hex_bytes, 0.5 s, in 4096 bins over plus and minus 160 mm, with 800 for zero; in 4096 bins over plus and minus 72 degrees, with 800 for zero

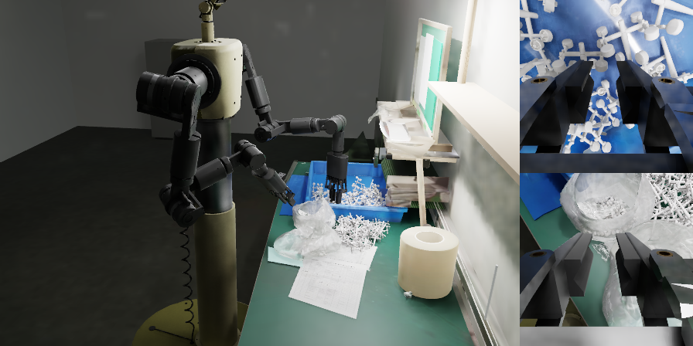R 105 705 1634, 47 74 48, 72 0 -70, 20. L 323 811 1892, 1 100 0, 66 -1 -75, 20. Base. Camera 869, 0 34 94, 100 0 0

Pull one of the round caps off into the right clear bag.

800800800800800800BF37F27CD8718157F3801E02800800800
